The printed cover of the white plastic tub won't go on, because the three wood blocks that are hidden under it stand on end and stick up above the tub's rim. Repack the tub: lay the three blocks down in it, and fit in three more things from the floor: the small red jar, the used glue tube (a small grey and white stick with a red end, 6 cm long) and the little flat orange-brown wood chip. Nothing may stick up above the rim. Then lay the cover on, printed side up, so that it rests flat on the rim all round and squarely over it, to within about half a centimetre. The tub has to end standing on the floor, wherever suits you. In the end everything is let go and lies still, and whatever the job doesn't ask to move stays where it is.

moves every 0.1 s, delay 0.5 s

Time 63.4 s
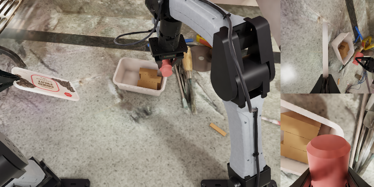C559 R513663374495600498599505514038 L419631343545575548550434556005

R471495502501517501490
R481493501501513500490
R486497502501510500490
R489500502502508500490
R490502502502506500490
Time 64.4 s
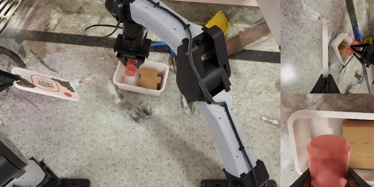C559 R489665377491600499597509479037 L419631343545575548550434556005

R492503502503502500490
R493501502
R495498502
R495496502
R496497502
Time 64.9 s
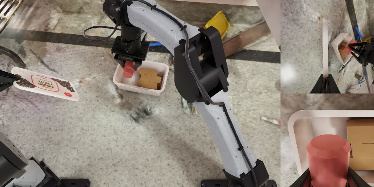C559 R487668376490600499596509475037 L419631343545575548550434556005

R496496502
R496496502
R497496502
R499496503
R500496504
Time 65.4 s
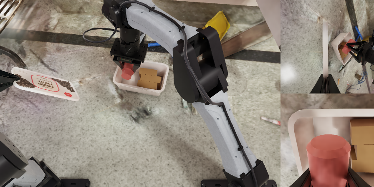C559 R486669376490599499596510474037 L419631343545575548550434556005

R501496504
R501496503
R501498501
hold
hold
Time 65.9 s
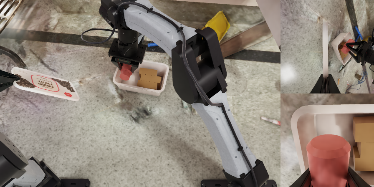C559 R485669376490600500596510474037 L419631343545575548550434556005

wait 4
R500507501
R500515502500499501490
R501522501
R501526498
R499524499
R498522500
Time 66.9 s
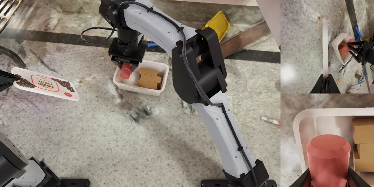C559 R485668377490600501596510474037 L419631343545575548550434556005

R498518501
R499517499
R499514499
R500512498
R500508498
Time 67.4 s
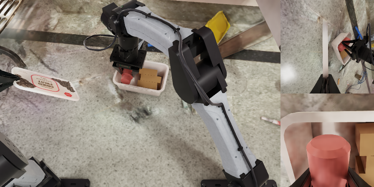C559 R485677376491600501596509474037 L419631343545575548550434556005

R501507497
R501506496
R501506495
R502506495498498499514
R502506495498498499508
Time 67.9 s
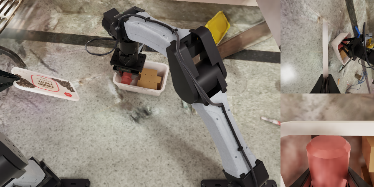C559 R485681377490599502596511474037 L419631343545575548550434556005

R502505495
R501504496
R501489498
R500473500
R499459501
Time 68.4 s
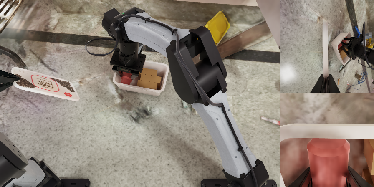C559 R485681377489599503596511474043 L419631343545575548550434556005

R498451501
R513455496498496500500
R528462490496492498500
R543475483495488497489
R549476482496486499489
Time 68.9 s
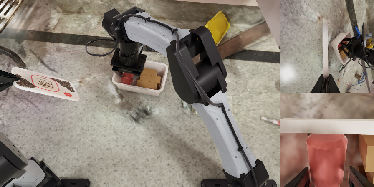C559 R485677377489599503596511475045 L419631343545575548550434556005

R548476481498484501494
R531479488501486502500
R527483486502484503500
R527487483503483503500
R533487478502482503500
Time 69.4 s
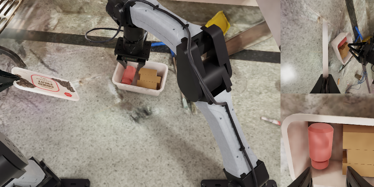C559 R492668376491600499598508482037 L419631343545575548550434556005

R525485487504486504500
R525484489506486504500
R525488485506484504500
R530489478506483503500
R524488484505486503500
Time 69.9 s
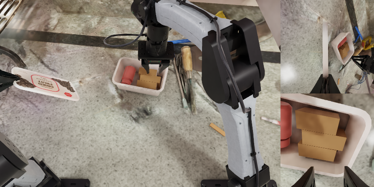C559 R508665369493600494600507499035 L419631343545575548550434556005

R524488487507486504500
R526491485507485504500
R533494479507484503500
R525492485506487503500
R524492487507487503500
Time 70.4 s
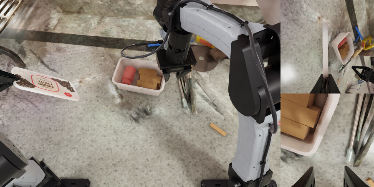C559 R521663360492600495598508517035 L419631343545575548550434556005

R526494486507486503500
R533497480507486503500
R525495485506488503500
R523495486507488504500
R524497486508487504500
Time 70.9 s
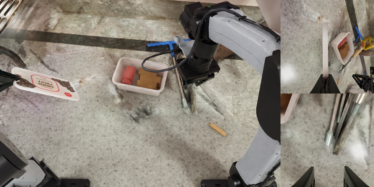C559 R533661353491600499594509532035 L419631343545575548550434556005

R530499480508486504500
R524496485507488503500
R522496485507487503500
R523499484507486503500
R529501478507486503500
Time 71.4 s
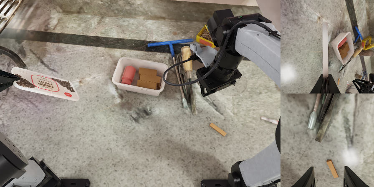C559 R546661346489599504589508544035 L419631343545575548550434556005

R522499484507488502500
R520499484508486502500
R522500483508484502500
R526501480508485502500
R530501482508482500500
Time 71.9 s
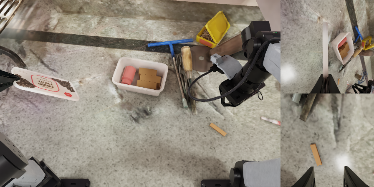C559 R559662339487599509584506553035 L419631343545575548550434556005

R530502484508479499500
R527502487507479499500
R528506494504477499500
R529510501501475499500
R528510505500477499500
